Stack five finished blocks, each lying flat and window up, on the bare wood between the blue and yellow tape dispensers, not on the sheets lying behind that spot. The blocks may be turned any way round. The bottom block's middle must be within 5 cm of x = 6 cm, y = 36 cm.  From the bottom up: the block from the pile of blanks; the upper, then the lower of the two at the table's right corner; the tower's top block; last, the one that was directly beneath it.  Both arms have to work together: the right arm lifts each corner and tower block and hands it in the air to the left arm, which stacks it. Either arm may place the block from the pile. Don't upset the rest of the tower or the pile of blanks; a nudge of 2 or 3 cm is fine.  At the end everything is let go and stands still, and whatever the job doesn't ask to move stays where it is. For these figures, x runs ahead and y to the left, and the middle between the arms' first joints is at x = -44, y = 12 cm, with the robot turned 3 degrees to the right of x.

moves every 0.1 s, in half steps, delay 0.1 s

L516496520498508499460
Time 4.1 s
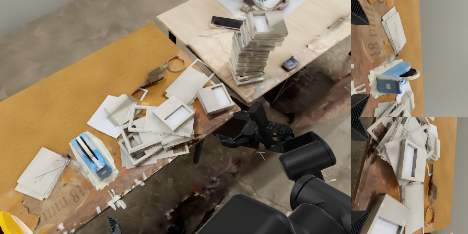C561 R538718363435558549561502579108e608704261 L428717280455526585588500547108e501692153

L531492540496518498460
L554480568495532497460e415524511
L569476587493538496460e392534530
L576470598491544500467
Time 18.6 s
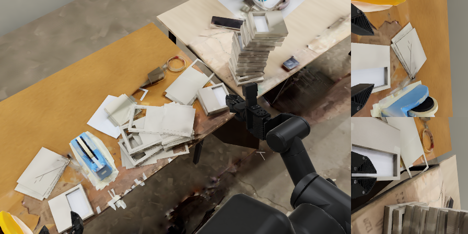C561 R552731401473556579595500532008e605706279 L403721281460555573587500549083e421640163

R472396496506474501492 L581444565502552501500
R436424479505456503492 L577450572504552502500e497532501
R425460466503450499492 L564456567504544502500e514622483
R461480483504472497492 L537468545502526501500
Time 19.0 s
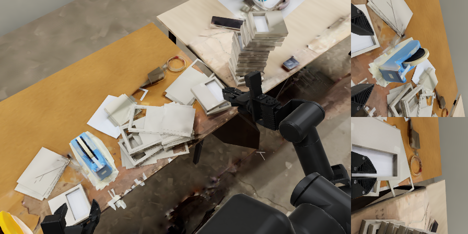C561 R543714397454555570584501555008e611701289 L424711293493557582600500509083e420638165

R455490478501472498492 L544454561507530499500
R428486465500456500492 L565448574506546501500
R416480461503448499492 L576444582506550501500
R420484463502450496492 L574442581506550501500
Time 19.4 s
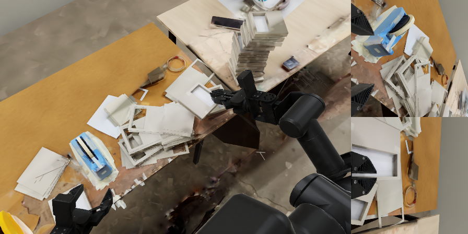C561 R531711391438554557568501573008e618694294 L434707302514557581599499484083e422662168

R418486462501450498492 L578446579504552500500
R415480463503450499492 L576448578504550502500
R418482462503450499492 L576450578502550501500
R415480463503448499492 L575454575502550501500
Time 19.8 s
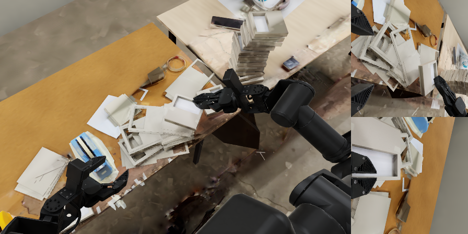C561 R511708381420555526532501595008e622682308 L453696319547555569583499444083e418671195

R416480466501448498492 L573458571502548501500
R416478466503450499492 L558466557502538501500
R413474467504450502492 L541474545502528501500
R411474463502448501492 L519486524502514501500e509498541
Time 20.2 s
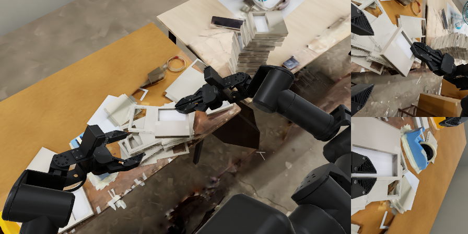C561 R494705372417555494493501600008e614674323 L467689332566555551561499421083e418669217

R409472466502448501492 L506494510e506504515
R409470466503450504492
R411470467503452504492
R428476473501462503492
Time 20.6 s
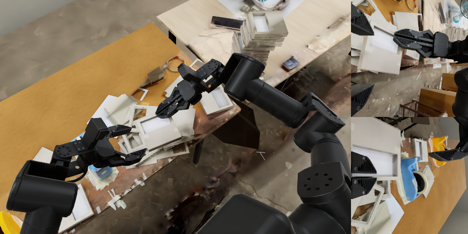C561 R477702363425555463456501590008e595674333 L469688334568555549558500419083e419668222

R443478480501472503492
R470486493501486503492
R488490500
R500494504
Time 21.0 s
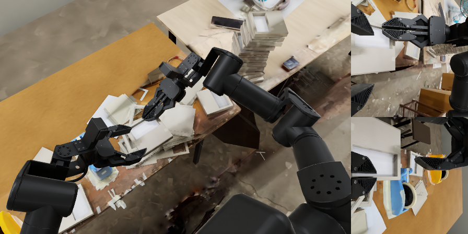C561 R468700359432555451442501581008e581673337 L469688334568555549558500419083e419668222

R501494503
R501494503
R501496503
R499496502
R501496503
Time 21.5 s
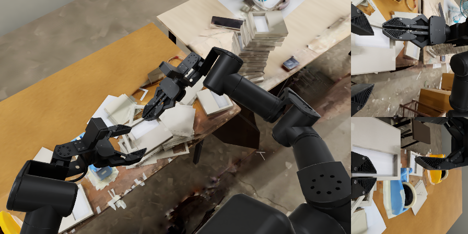C561 R468700359432555451442500581008e581673337 L469688334568555549558500419083e419668222

hold
hold
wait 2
L507514504
L515528510
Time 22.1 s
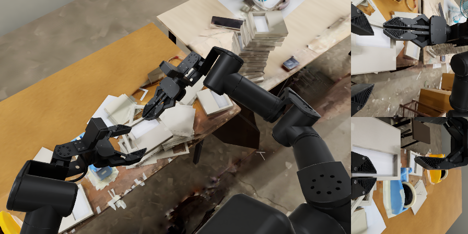C561 R468699359432554451442500581008e581673337 L469688334568555549559500419083e419669222

L525544513
L530552516498500499500
L526546512
L521534507
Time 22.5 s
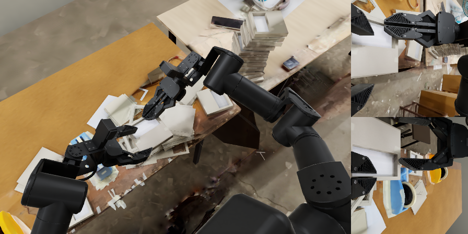C561 R468699359432554451442500581008e581673337 L473696337568555549559500419083e421672224

L510518503500500500460
L504508500500500500460
L501502498500500500460
L501502498500500500460
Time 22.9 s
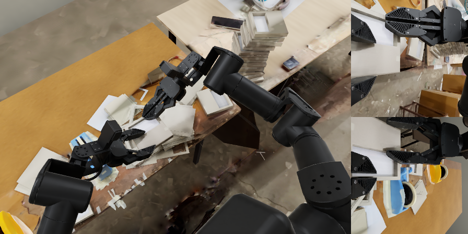C561 R468699359432554451442500581008e581673337 L475699338568555549559499419058e422674224

L500502500500500500460
L500502500500500500460
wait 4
R498500499500500500530
R498500499500500500530
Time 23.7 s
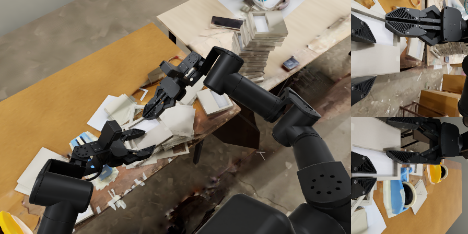C561 R468699359432554451442500581010e581673337 L475699338568555549559499419058e423674224

R500502500501500498524
R500502500501500498509
hold
R501504498
